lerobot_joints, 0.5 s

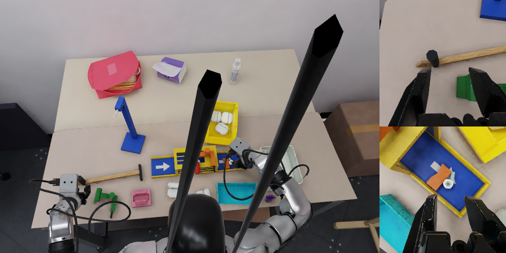R joints -61 -67 40 -2 51 66 28, 328 -179 71, 34 26 -91, 68 -73 5, 32. L joints 26 72 45 -10 -63 50 -18, 245 369 111, 75 1 -66, -3 -100 -6, 46. Camera -49 21 1004, 49 -3 -87, -5 -100 1
{"right_j1.pos": -60.5, "right_j2.pos": -67.3, "right_j3.pos": 39.8, "right_j4.pos": -1.9, "right_j5.pos": 51.2, "right_j6.pos": 65.6, "right_j7.pos": 27.9, "right_grip.pos": 39, "left_j1.pos": 26.4, "left_j2.pos": 72.0, "left_j3.pos": 45.2, "left_j4.pos": -9.5, "left_j5.pos": -63.2, "left_j6.pos": 50.2, "left_j7.pos": -17.5, "left_grip.pos": 56}

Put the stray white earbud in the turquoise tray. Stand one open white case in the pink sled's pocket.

{"right_j1.pos": -68.3, "right_j2.pos": -65.3, "right_j3.pos": 52.8, "right_j4.pos": 6.5, "right_j5.pos": 38.8, "right_j6.pos": 57.3, "right_j7.pos": 44.5, "right_grip.pos": 32, "left_j1.pos": 27.5, "left_j2.pos": 80.2, "left_j3.pos": 45.9, "left_j4.pos": -2.0, "left_j5.pos": -62.5, "left_j6.pos": 44.3, "left_j7.pos": -44.5, "left_grip.pos": 70}
